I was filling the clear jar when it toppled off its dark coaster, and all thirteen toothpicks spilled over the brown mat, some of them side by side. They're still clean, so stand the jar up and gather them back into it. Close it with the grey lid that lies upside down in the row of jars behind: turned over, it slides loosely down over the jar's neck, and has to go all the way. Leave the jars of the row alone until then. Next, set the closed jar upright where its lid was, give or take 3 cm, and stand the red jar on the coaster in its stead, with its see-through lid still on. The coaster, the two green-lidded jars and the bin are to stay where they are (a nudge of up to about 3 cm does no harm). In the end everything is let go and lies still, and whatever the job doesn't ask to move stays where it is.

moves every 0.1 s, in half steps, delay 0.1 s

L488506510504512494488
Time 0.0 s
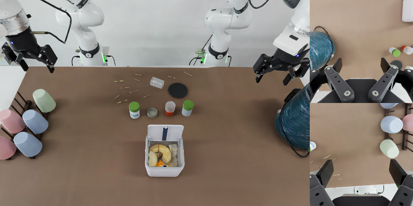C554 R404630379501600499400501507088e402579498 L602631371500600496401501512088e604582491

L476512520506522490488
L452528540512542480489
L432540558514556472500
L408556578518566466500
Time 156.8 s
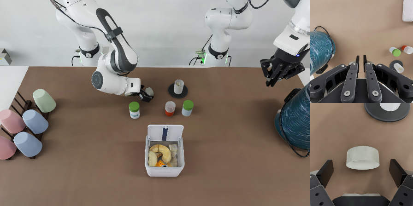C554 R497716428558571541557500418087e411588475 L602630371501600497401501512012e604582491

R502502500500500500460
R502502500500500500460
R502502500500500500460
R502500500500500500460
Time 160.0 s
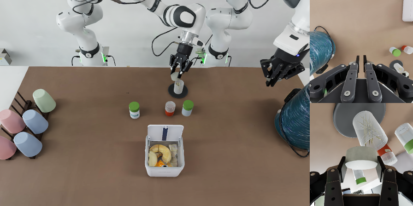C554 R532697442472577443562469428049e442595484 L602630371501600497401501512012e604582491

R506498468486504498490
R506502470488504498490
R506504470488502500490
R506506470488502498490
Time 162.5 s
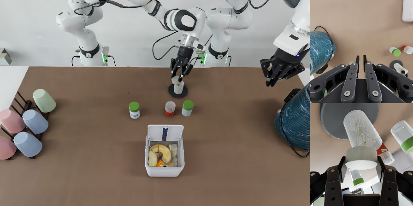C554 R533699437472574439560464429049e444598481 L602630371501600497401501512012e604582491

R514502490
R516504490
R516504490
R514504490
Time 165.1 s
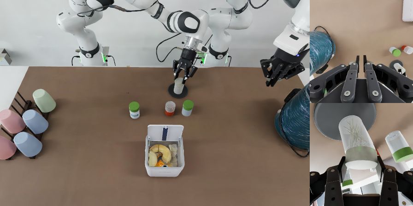C554 R537700434472574439573475436049e447601479 L602630371501600497401501512012e604582491

R504508496510476522490
R504508498510476522490
R504510498510474522490
R504510500508478520490
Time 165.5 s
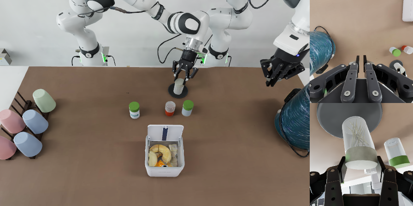C554 R537701433471573439584488447049e447602479 L602630371501600497401501512012e604582491

R504512502508480518490
R502512504508484514490
R500514504506486512490
R500512506506490508490
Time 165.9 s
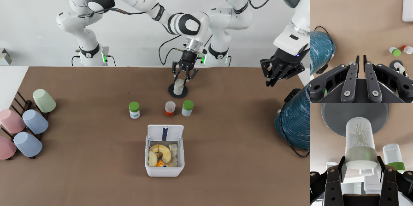C554 R537702433471573438589497455049e448603478 L602630371501600497401501512012e604582491

R500514506504492506490
R500512506504496504490
R500512508
R500512508
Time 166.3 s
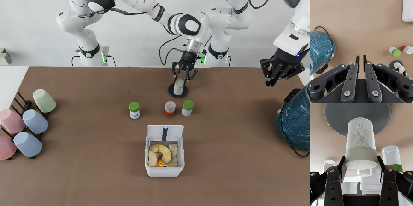C554 R537703433471573438590500457049e448603478 L602630371501600497401501512012e604582491

R500512508
R500512508
R502510508
R502510508
R502510506
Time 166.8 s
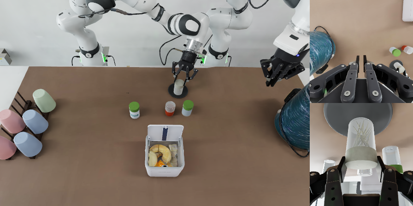C554 R537703433471572438591501458049e448603478 L602630371501600497401501512012e604582491

R502510506
R502510506
R502510506
R500510506
R500510506
R500504506502500498526
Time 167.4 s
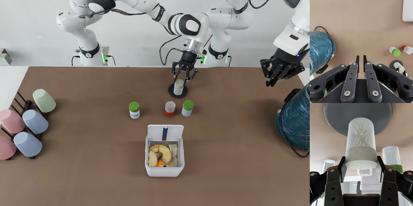C554 R537703433470572438591501458049e448603478 L602630371501600497401501512012e604582491

R500500506502500498526
R500506506502500498526
R500512504500500498517
R498520496498502498506
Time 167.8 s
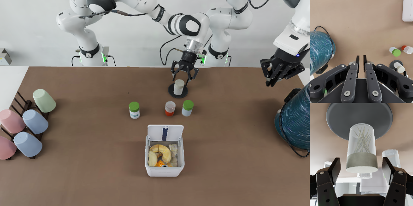C554 R537705435470573439591502458072e449604477 L602630371501600497401501512012e604582491

R498528490494502498500
R500534488490502498500
R502536488488502498500
R502530488488502498500
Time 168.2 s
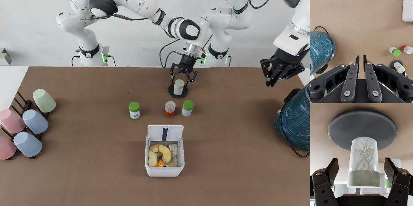C554 R537712436469573439591504459075e451607475 L602630371501600497401501513012e604582491

R504520486490502496500
R504504482490502494500
R506494480492502494500
R506484480492502494500
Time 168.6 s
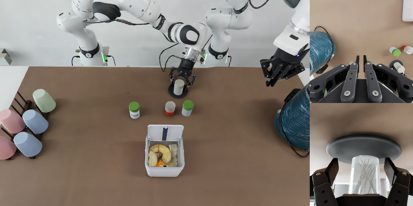C554 R536719437469572439591504459075e453610474 L602630371501600497401501513012e604582491

R506480480492502494500
R504478480492502494500
R504478480492502494500
R504478480492502496500
R504478480492502496500
R502480484492502496500
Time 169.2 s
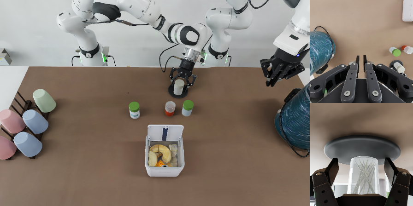C554 R537718436469572438591503458075e453611474 L602630371501600497401501513012e604582491

R500482490494502496500
R498484496
R496486498
R494488500
